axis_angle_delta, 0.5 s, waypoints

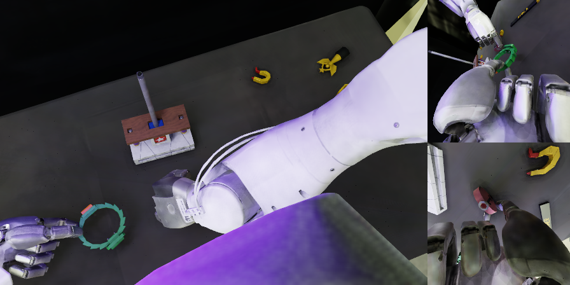R 374 21 19, 23 -12 -97, -47 -89 0, 25, tips -29 -79 199, -24 -109 196, -14 -76 99, 6 -79 90, 22 -88 79. L 386 212 78, -32 -90 -28, 27 20 -94, 10, tips -40 86 192, -38 103 191, -18 73 100, 1 74 93, 22 80 85. Camera 187 29 789, 35 -14 -93, -37 -93 0

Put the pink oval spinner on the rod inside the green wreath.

right position: 0.5 0.1 2.3; rotation: -0.01 -0.15 0.99 0.8; gripper: 0.0; thumb: 0.2 -0.6 -0.3; index: 0.2 0.6 -0.3
left position: 0.0 0.0 0.0; gripper: 0.0; index: 0.0 0.0 0.0; ring: 0.0 0.0 0.0
